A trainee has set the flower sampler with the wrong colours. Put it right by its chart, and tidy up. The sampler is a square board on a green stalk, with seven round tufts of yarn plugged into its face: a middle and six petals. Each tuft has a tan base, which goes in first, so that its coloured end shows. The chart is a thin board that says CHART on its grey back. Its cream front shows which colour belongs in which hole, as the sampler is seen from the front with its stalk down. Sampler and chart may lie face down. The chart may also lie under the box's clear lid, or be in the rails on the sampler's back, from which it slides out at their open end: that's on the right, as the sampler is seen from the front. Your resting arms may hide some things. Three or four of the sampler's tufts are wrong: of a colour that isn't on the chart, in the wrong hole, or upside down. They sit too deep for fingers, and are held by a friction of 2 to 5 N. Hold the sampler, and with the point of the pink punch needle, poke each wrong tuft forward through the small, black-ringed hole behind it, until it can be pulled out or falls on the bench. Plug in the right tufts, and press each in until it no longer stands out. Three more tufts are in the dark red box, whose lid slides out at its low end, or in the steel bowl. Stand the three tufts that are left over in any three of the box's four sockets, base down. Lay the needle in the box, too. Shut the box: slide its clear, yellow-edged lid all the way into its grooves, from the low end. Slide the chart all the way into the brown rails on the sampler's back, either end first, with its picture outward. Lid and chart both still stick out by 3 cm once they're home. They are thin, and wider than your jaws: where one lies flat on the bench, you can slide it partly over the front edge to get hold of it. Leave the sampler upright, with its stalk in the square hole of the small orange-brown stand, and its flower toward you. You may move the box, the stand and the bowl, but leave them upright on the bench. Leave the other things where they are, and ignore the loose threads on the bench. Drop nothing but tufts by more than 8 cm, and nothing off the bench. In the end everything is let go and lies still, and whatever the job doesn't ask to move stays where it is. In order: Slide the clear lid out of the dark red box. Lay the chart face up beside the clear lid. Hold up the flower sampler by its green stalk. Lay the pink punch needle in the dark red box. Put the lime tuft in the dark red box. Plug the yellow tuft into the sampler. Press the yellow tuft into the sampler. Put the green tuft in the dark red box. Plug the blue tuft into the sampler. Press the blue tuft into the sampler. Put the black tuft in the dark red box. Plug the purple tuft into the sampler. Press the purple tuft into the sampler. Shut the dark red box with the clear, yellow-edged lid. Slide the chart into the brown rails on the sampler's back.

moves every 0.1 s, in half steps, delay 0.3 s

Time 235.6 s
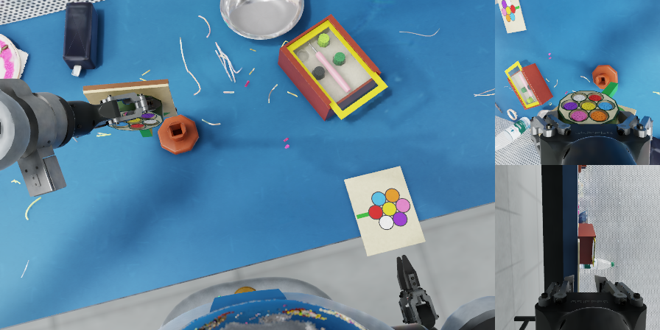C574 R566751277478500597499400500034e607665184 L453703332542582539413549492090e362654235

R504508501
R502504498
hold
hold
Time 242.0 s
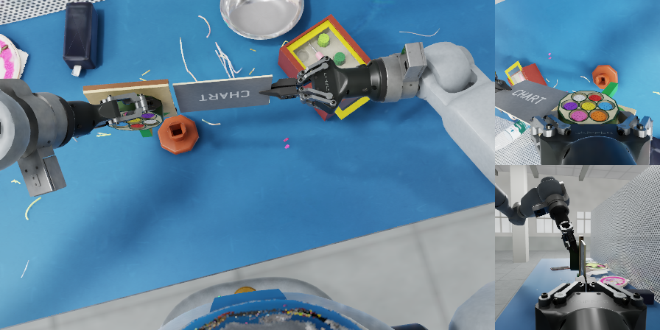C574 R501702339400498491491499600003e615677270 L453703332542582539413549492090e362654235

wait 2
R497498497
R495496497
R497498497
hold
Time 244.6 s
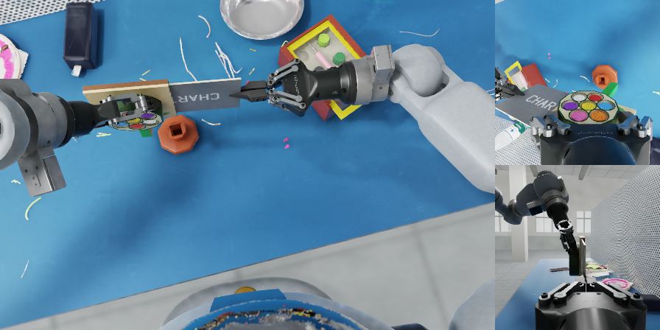C574 R488701338400498491491499600003e611680273 L453704332542582539413549492090e362654235

R462496496
R458496495e486502515
R478496497e495496513
R482498498
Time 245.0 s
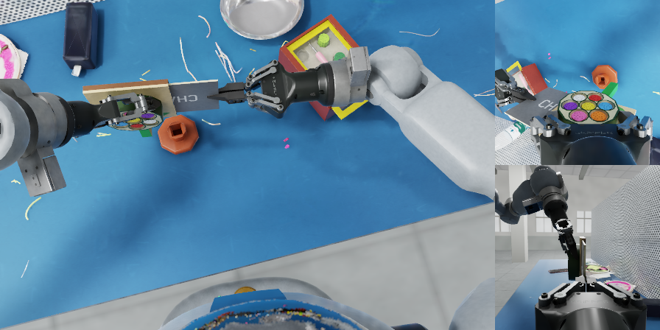C574 R478701337400498491491499600003e607682275 L453704332542582539413549492090e362654235

R480498498
R478498497
R482498498
R484498498
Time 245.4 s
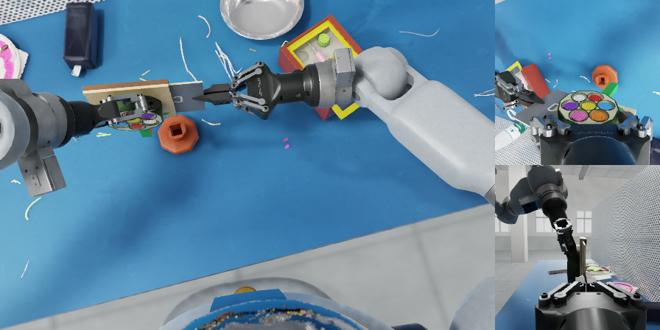C574 R473700337400498491491499600003e605683277 L453704332542582539413549492090e362654235

R486498497
R486498497
R486498499
R490498498
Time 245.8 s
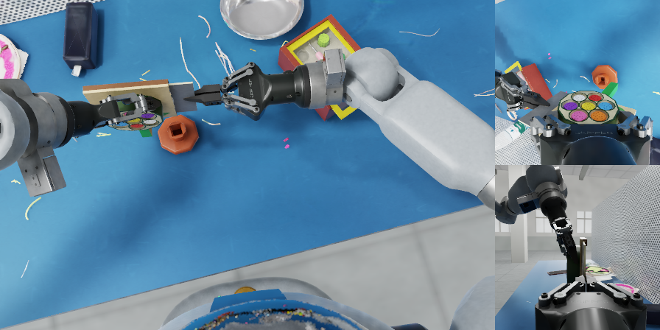C574 R470700336400498491491499600003e603684278 L453704332542582539413549492090e362654235

R494498499
R496498499
R496498499
R494498499
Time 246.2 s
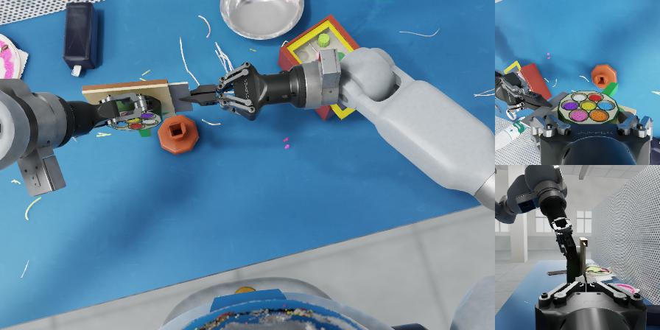C574 R468700336400498491491499600003e602684278 L452704332542582539413548492090e362654235

R496498499
R497498497
R497498497
R497498497
R497498497
R497498497
R497498497
R497498497
R497498497
R497498497500500500520
R497498497500500500520
R500500498500500502515 L496502501
R503502503 L493502503
R532504505 L493502503
R560502507 L496502501
R577510513499506494500 L496502501
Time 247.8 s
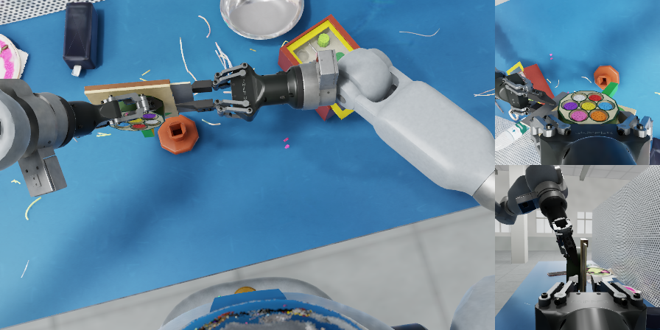C574 R467700336400498491491499600021e603684278 L454703332543582538413549492090e362654235

R576512511498508489500 Le495482505
R556506504500506492500 Le493480505
R554508504499510487500
R565512504498514483500e559446472
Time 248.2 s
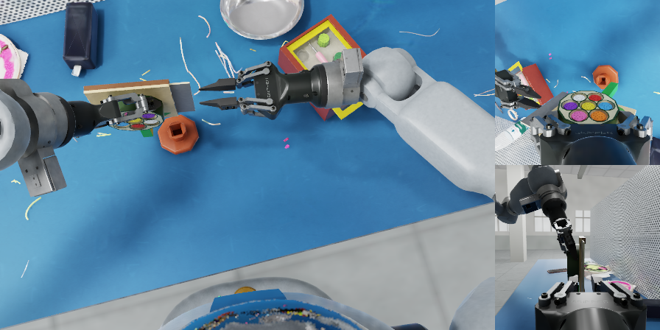C574 R479701337400500493493500600021e609680275 L453704332543582538413549492090e362654235

R575514504498514479500e564434469
R548510498499508485500
R545506500501508488500 L515508507500492500490
R559512501498512483500 L528518512498486500490e512522527
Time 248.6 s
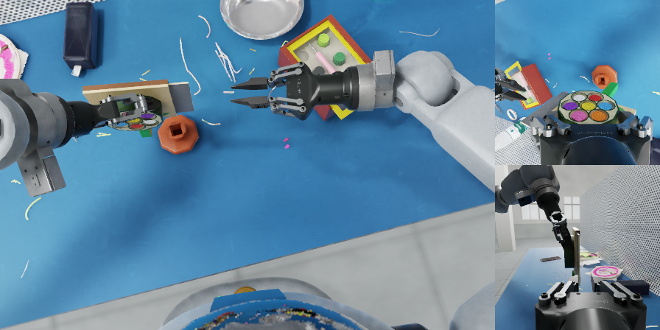C574 R491703339401511501501501600021e618672270 L453704332542582538413549492090e362652235

R574516506498516479500 L545522508499488496490e518532531
R547506502499510487500 L527514506500492498490
R545508500499508487500 L521512498500496498490
R561512503498512483500 L516510502500494500490
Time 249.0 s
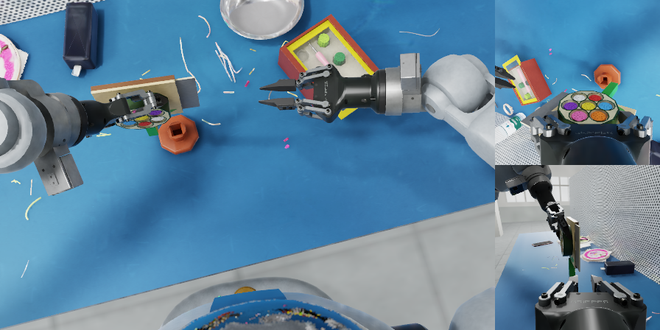C574 R503706340403522509510502600021e627662265 L456706334540582541414549486090e363655238

R571514505498514481500 L522512501498494500490
R547508500499510487500 L518506502
R537506498498508489500 L512504501500498498490
R537506500498508489500 L508506502
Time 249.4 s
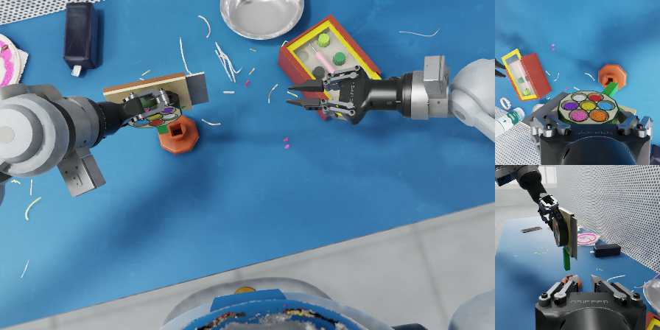C574 R514708341407533516518501598021e632653260 L460709336538582543415550481090e366660241

R536506502500506492500 L512508501500498500490
R528506502499504494500 L512506501500496500490
R522504503499504494500 L508504500
R518502502499504496500e507474495 L506502499
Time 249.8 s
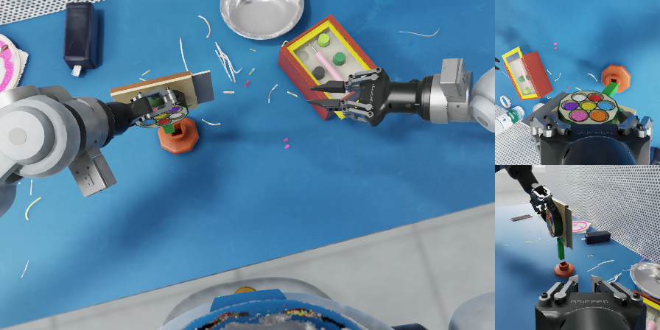C574 R523710341411541521524501597021e636645256 L462710336538581544416550479090e367662243

R515502499501504496500 L506502499
R514502501 L504502499500498500490
R512500501501502496500 L504502501
R514500501 L504502499
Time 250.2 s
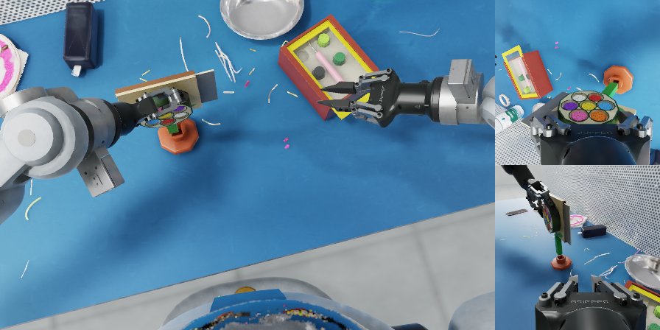C574 R527711341414545524527500596021e637641255 L464711337537581545417550478090e368664244

R514500501499502496500 L505504497
R508500502
R502496502 L502502498
R500496502
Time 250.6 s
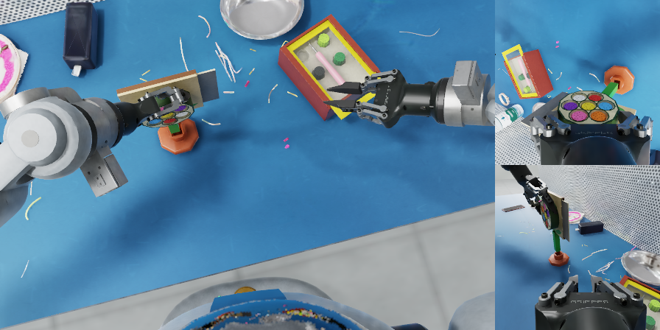C574 R530712341415547525528500596021e637639254 L464711337537581546417551477090e369665245

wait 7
L502506502
L501512504
L499510504
L500504500
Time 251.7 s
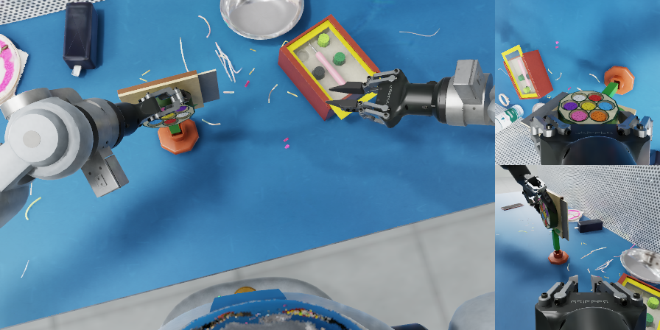C574 R530712341416548525528500596021e638638254 L464711337537581545417550477090e369665245

L500508498
L500512498
L500514498
L500514500
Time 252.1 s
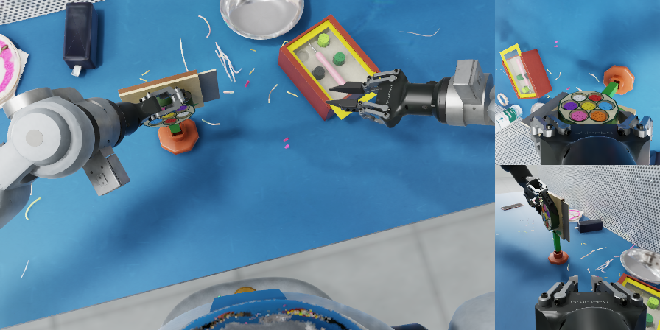C574 R530712341416548525528500596021e638638254 L464712338537581546417550477090e369665245

L500514498
L500514498
L500510500
L500506498
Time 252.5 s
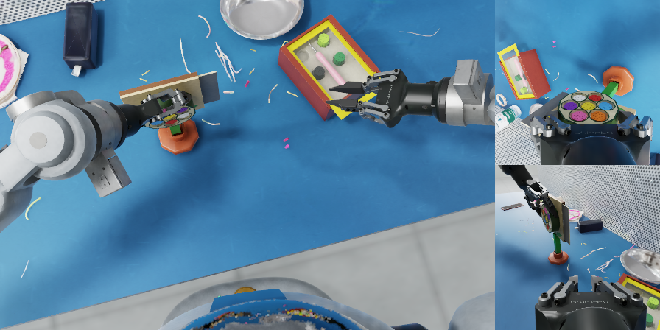C574 R530712341416548525528500596021e638638254 L464715338537581546417550477090e370666244

hold
hold
hold
hold
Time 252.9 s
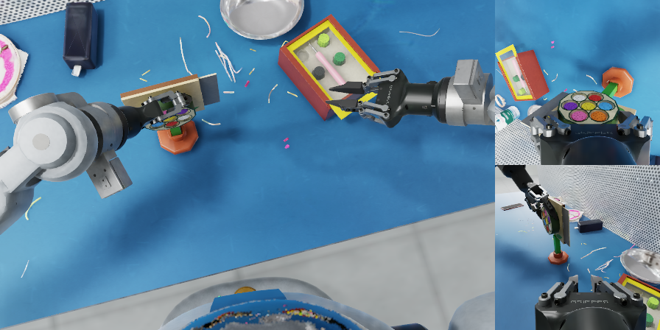C574 R530712341416548525528500596021e638638254 L464716338537581545417550477090e370666244

L502508500
L500514500
L500518498
L498510500
L500508500
L500510500
L500514500
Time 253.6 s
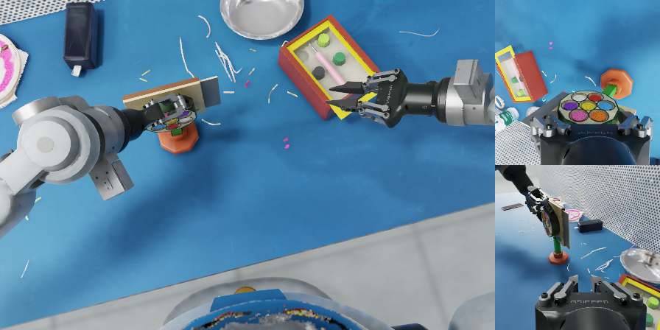C574 R530712341416548525528500596021e638638254 L464719337537581545417550477090e370667243

L500514500
L498514498
L497512495
L495512495
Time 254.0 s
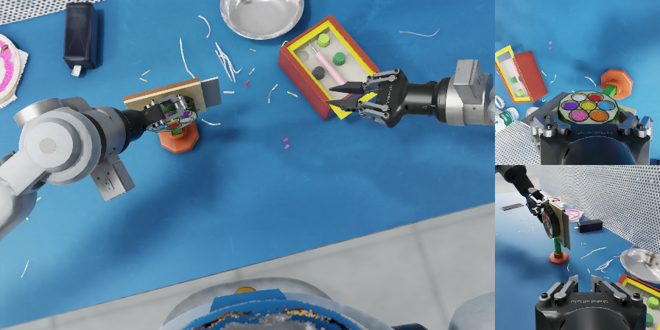C574 R530712341416548525528500596021e638638254 L465720338537581546417551478090e370667243

L495512495
L495512495
L495512495
L495512495
L495512495
L495512495
L495512495
L495512495
L495512495
L495512495
L497508497
L498502500
L498502500496498499514
L498502498498498500512
L498502500500500500511
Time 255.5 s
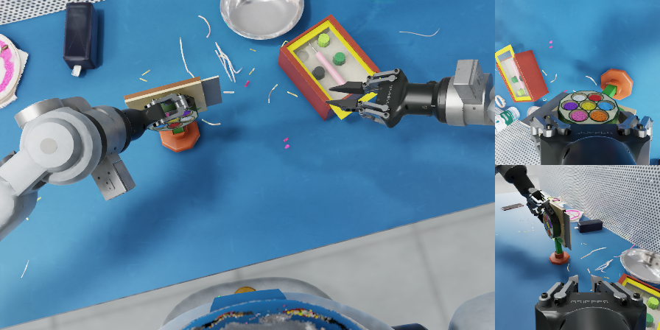C574 R530712341416548525528500596021e638638254 L465720338537580546417551478090e370667243

L498504498
L498504498
L497502497
hold
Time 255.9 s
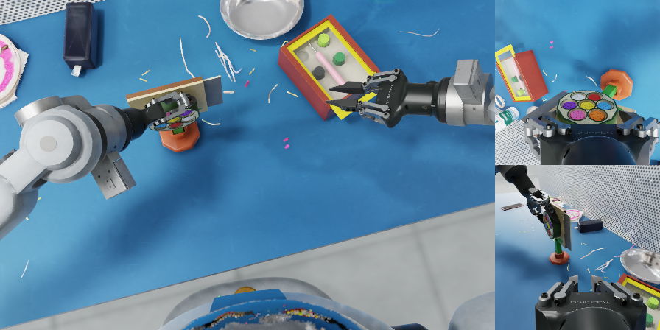C574 R530712341416548525528500596021e638638254 L465720338537581546417551477101e370668243

hold
hold
L499494485
L498486473
